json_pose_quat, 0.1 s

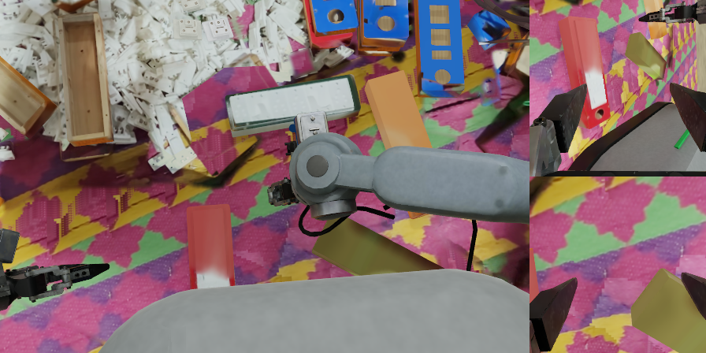R 306 -73 108, 8 2 -100, 5 -100 -1, 87. L 199 253 259, 21 -78 -59, -12 -62 77, 68. Camera 96 16 1201, 22 -2 -97, -9 -100 0
{"right": {"position": [0.306, -0.073, 0.108], "rotation": [0.007, -0.999, -0.025, -0.042], "gripper": 0.087}, "left": {"position": [0.199, 0.253, 0.259], "rotation": [0.434, 0.892, -0.007, 0.124], "gripper": 0.068}}

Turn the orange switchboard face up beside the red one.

{"right": {"position": [0.325, -0.107, 0.110], "rotation": [0.007, -0.998, -0.033, -0.059], "gripper": 0.086}, "left": {"rotation": [0.434, 0.892, -0.007, 0.123], "gripper": 0.070}}
